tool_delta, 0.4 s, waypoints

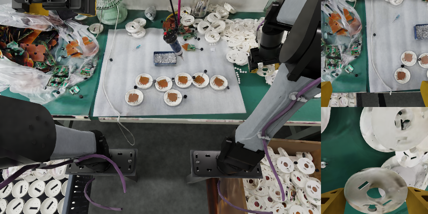R 392 504 417, 38 92 0, 92 -38 -8, 59. L -212 246 369, 3 88 48, 100 -1 -4, 93. Camera 768, 0 89 45, 100 0 0

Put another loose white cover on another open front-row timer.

R432356424522496505487 L500500500
